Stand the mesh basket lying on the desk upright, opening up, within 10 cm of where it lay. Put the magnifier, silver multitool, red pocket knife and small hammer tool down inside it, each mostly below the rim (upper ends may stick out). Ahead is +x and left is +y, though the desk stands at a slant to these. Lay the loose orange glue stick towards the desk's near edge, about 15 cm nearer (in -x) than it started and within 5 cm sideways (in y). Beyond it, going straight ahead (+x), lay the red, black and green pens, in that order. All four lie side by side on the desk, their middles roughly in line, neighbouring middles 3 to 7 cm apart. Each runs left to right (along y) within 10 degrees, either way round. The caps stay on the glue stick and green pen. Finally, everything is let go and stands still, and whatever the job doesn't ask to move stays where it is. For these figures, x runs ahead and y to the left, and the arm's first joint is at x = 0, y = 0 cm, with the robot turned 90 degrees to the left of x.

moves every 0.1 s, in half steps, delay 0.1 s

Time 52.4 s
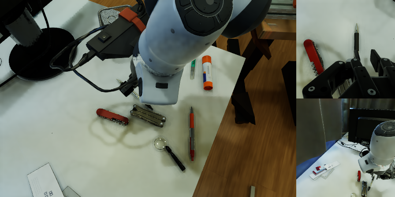C563 R492625323472592528567498574025e560498391

R487540494499504504500
R486532490499504506500
R486524490499504506500
R486524490499502506500
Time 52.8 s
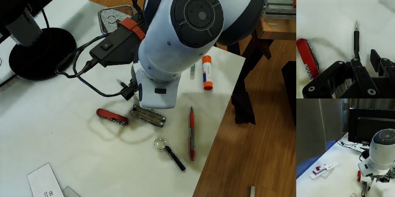C563 R492630323473592528567498574025e559501390

R489524492499502506500
R489522492501502506500
R489520492501502506500
R489516492501502506500
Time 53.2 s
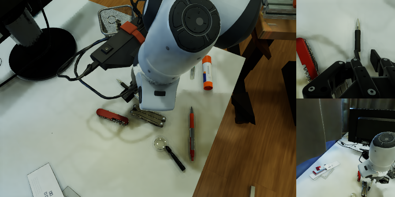C563 R492633323473592527567498574025e559503390

R489516492501502508500
R487512492501502508500
R489510492499504506500
R489508492499504506500
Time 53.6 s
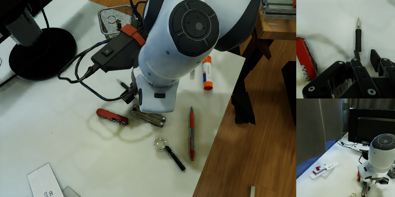C563 R492634323472592528567498574025e559504389

R489506492499504506500
R489506494501502506500
R489506494501502506500
R491508493
R495506495
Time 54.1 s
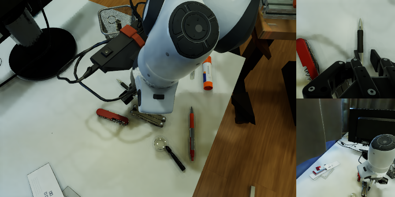C563 R491634323471592528568499574025e559505389

R497504496
hold
hold
R498498502
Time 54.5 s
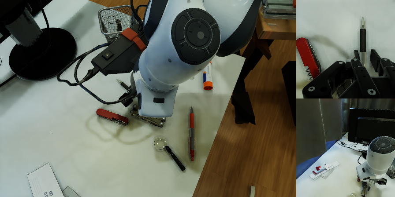C563 R491635322470591528568500574025e559506388

hold
hold
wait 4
R502498502500500500474
R502498502500500500474
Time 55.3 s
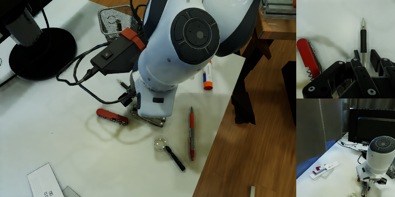C563 R490635322470591528568500573024e559506388

R502498502500500500477
R502498502500500500487
R502498502500500500491
R502498502500500500491
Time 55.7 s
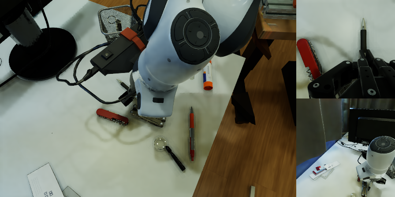C563 R490635322470591528568500574008e559506388

R502498502500500500491
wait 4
R505466505500502498491
R509432507500506498491
R525420518500522498491
R545418531500538498491
R568440546501548496491
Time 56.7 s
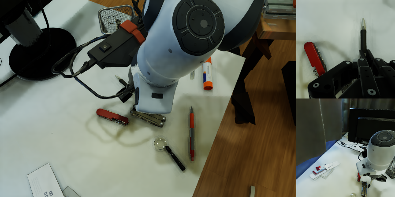C563 R490629322470591528571502570008e560502389

R583462554501554496491
R590482559503556493491
R592490558503556495491
R590490557501556496491
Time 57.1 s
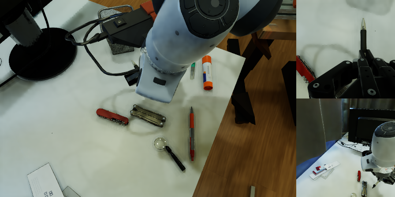C563 R500624328479591535587502549008e563494390

R590488555501556496491
R590488555501556496491
R588488557504556497491
R563488543504540497491
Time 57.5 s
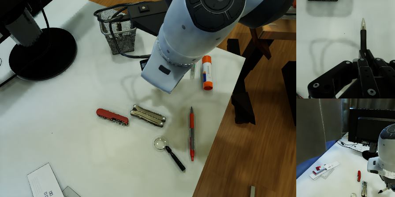C563 R512624335490592539597501523008e564490392

R550504537502538498491
R539516528502538498491
R532524525501536496491
R523530515499526496491
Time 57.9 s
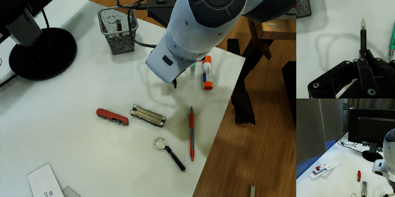C563 R520626340498591541600501501008e565488393

R513532506499516496491
R508534497497510496491
R505532493497506496491
R503532491497506496491
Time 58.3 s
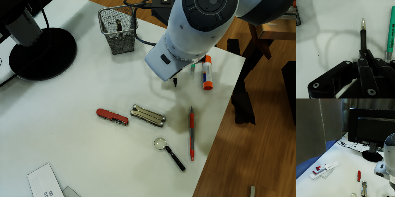C563 R521630342501591542600501495008e565489392

R500524490497504496491
R498524488
R498524486
R496524486
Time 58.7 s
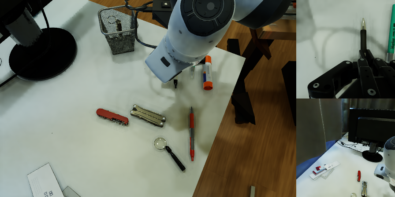C563 R522632343501591542600501495008e564490392

R496520486
R496516485
R494512485
R494510485
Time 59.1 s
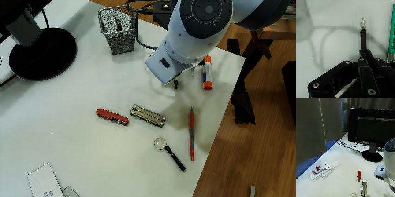C563 R522633343502591542600501494008e564491392

R494510485
R496510486
R496510490
R499506494
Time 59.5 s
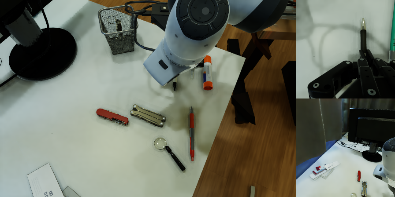C563 R521634342503591541600500493008e563492391

R499502496
hold
hold
R500496502
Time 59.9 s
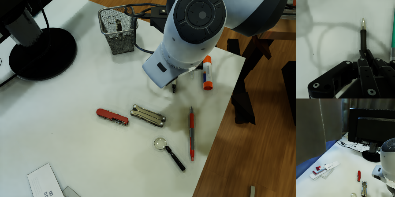C563 R521635341503591540600500493008e563493391

R501496504
R501496504
R501496504
R503496504
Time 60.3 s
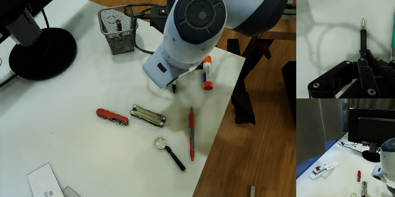C563 R521635341503591540600500493008e563493391

R503496504
R503496504
R503496504500500500517
R503496504500500500517
R503496504500500500516
R503496504500500500508
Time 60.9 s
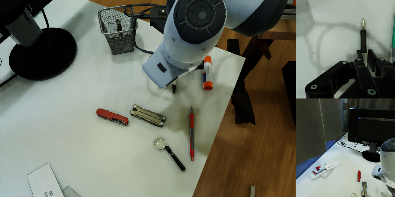C563 R521635341503591540600500493024e563493391

R503496504
R503496504
R503496504
R503498504
R503498504
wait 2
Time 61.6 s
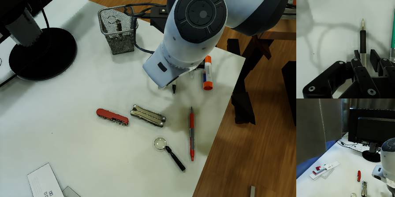C563 R521635341503591540600500494024e563492391

R500470500
R498440500
R495428495490488502500
R494430491480474503500
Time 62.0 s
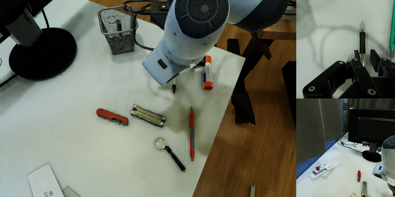C563 R520629341502592540600500495024e565489393

R493444483472464502519
R489460480468460501519
R480476475465458499516
R475486468465456499507
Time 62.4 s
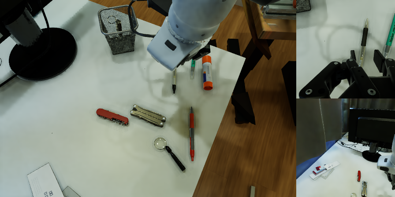C563 R519622338496596529600501510040e567481397

R472494462465456497500
R471500456465456497500
R470500452465456495500
R470500450465456493500
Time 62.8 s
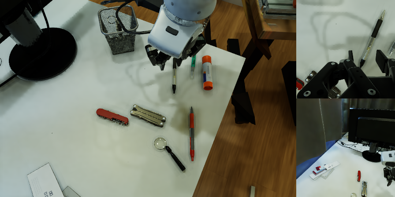C563 R515620333494599512595502530044e564479403

R469502446464456492500
R469506442464458490500
R468510438463458486500
R465512435463460484500
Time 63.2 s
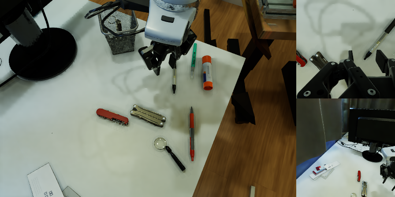C563 R511619329497600496586504551044e559480410

R460510427463460482500
R453510422462460480500
R451510423464462477500
R451508423466462475500
